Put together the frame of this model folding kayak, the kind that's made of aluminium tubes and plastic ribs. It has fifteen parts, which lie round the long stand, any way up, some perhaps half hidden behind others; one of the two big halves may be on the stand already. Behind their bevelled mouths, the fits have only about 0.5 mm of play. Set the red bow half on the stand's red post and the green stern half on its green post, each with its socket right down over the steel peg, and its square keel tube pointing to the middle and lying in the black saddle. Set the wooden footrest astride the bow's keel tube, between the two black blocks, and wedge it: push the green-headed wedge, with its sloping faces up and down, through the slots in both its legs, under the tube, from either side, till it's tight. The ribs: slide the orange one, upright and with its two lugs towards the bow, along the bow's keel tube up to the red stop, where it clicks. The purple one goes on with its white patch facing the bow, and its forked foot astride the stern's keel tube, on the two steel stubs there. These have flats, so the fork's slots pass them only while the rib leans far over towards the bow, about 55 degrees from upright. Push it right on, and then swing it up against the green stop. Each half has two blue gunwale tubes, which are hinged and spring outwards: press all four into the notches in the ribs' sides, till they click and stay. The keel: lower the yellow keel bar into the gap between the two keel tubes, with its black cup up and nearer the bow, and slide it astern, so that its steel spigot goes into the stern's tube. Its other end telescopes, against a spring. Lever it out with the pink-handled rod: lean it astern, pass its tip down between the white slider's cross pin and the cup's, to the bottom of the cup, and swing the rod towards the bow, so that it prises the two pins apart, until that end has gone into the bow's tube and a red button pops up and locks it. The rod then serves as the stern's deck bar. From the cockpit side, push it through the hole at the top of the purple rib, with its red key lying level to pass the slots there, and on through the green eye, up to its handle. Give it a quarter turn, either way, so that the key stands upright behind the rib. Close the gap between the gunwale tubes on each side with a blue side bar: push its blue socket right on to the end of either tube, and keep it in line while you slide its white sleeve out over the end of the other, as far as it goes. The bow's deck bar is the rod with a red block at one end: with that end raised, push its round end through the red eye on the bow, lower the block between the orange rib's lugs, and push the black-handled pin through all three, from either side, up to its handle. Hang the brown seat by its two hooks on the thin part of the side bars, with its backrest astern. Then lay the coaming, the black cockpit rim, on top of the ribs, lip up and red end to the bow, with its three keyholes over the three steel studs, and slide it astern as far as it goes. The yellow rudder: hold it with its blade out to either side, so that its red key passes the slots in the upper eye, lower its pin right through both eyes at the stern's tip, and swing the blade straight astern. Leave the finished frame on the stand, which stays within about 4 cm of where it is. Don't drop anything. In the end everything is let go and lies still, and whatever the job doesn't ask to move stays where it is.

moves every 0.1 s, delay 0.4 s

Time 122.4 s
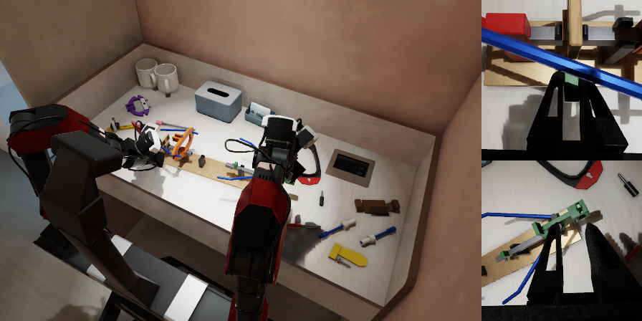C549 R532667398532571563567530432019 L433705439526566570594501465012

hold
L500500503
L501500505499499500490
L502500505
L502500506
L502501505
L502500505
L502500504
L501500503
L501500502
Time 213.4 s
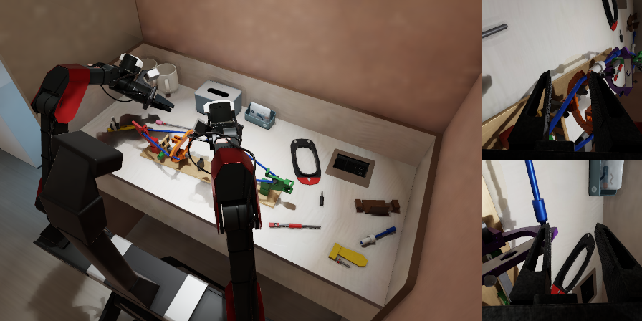C549 R495676430509567574543430557036 L439681470583556503552426457029

R517489488501503502500 L485501500501494505500
R516491487501503502500 L485501500501494505500
R521493483500504502500 L481504501501492508500
R528492480500506502500 L477504500501490510500
R517492487501504501500 L485501500501494505500
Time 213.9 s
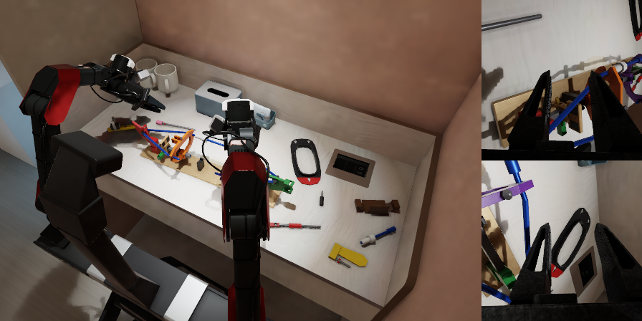C549 R507670425513566574549431553036 L431683470576564513564433462029

R516494486500504501500 L486501499501494505500
R520495481500505502500 L480504501501492508500
R528495477500506503500 L477503500502491509500
R516495485500503502500 L485501500501494505500
R515497484500504502500 L486502499501494505500
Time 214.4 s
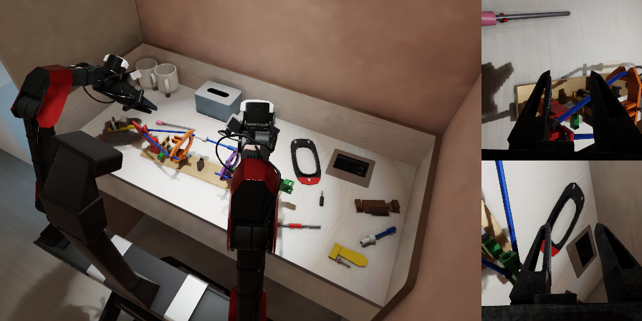C549 R517667419518566573554431549036 L424685470566572522575442468029

R519499481500505502500 L480504500501491508500
R527498475500508502500 L477504500501490509500
R527499474500508503500 L477503500502490509500
R525501474499507503500 L477504500501490509500
R525503473499508503500 L477504499501491509500
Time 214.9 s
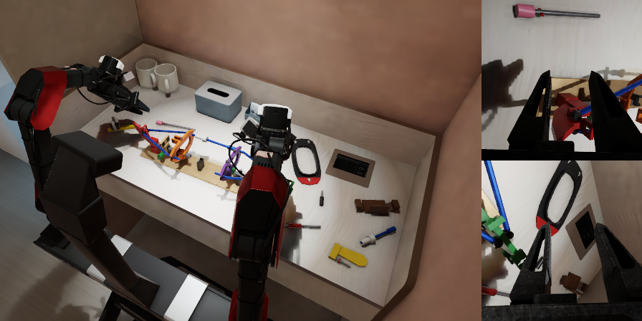C549 R529665409523567571562434543036 L415687471551580532586454478029

R514502484500505502500 L485502499501494505500
R514503483500505503500 L483503499501493506500
R517504479499506503500 L476505501502490510500
R518504479499506503500 L478504500501491509500
R511503484500504502500 L476504499501490509500
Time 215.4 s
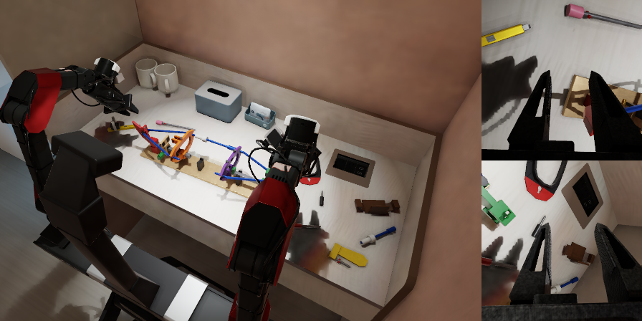C549 R543665397530568567569436534036 L405689471534585540594467491029

R509503487500503502500 L470505500502487512500
R504502493 L479503499501492508500
R500501498 L483505499501493507500
R497502501 L480506501502491508500
R497502501 L481507501501492507500
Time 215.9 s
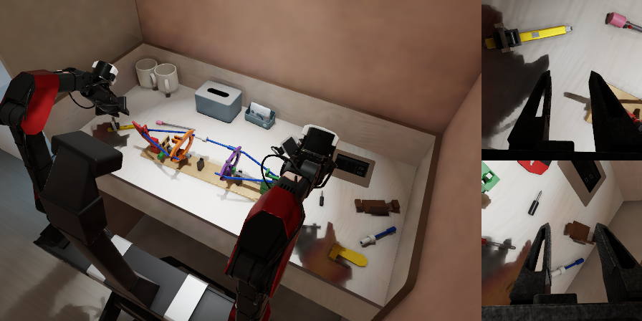C549 R550667389533570563575440528036 L393691472510588547599485508029

R497502501 L486507502501495505500
R497502501 L489508503501496504500
R497501501 L491509502500496503500
R498500501 L492508502500497502500
L494506502500498502500
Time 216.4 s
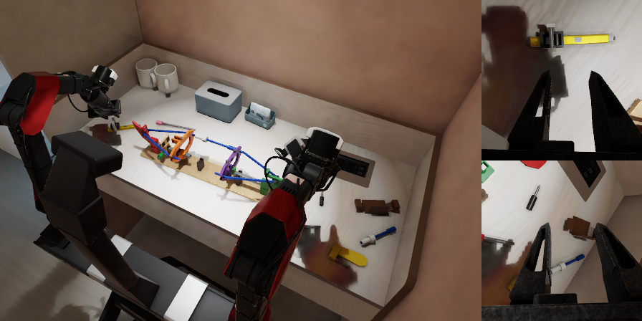C549 R551667388533570563575440527036 L386693472495587549598495518029

L495506502
L497507502
L497508502
L497505502
L497503501
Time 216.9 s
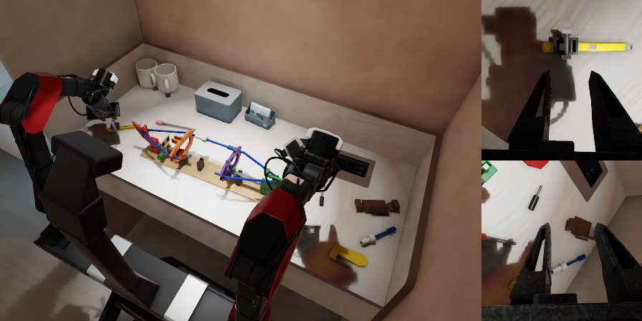C549 R551667388533570563575440528036 L383696473490586549598499522029

L498501500
hold
hold
L498507503
L498512505
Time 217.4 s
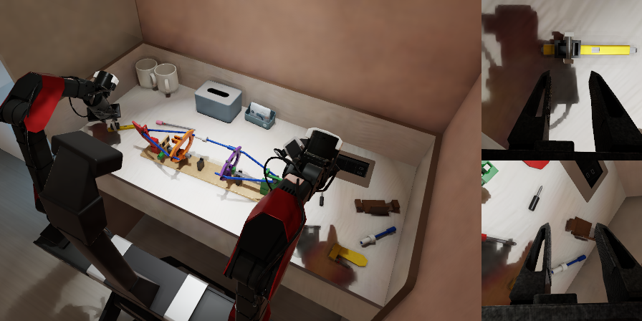C549 R551667388533570563575440528036 L382699474489586549598499522029

L498511503
L499510502
L499509504
L498510504
L498507502
L499506502
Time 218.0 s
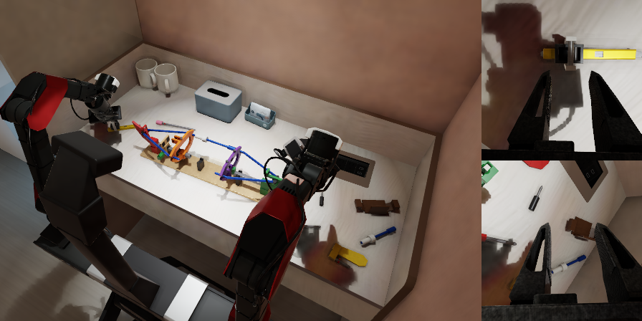C549 R551667388533570563575440528036 L382702475489586550597499522029

L499506503
L499507503
L499505502
L499504502
L499502501
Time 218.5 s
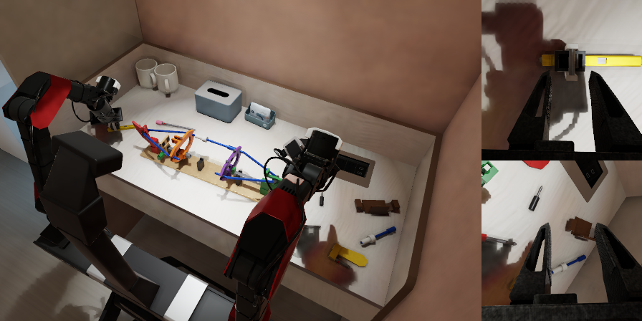C549 R551667388533570563575440528036 L381705477489586549597500522029

hold
hold
hold
L501501500500500500471
L500501500500500500471
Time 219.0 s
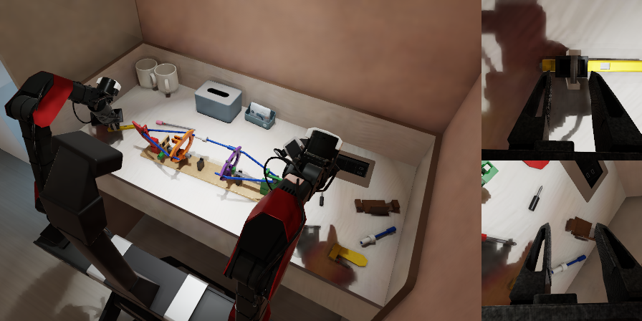C549 R551667388533570563575440528036 L381707478489586549597500523029

L500500500500500500485
L500500499500500501492
L500500500500500501492
L500500500500500500492
L502490500
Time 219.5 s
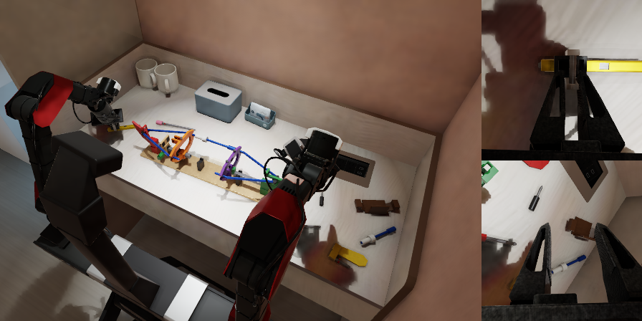C549 R551667388533570563575440528036 L381707478489586549597500522009

L505480500501502500492
L513467501503504499492
L521458502506506497492
L531453500508509495492
L536452497509511494492
L539451493509512494492
L539451490509512494492
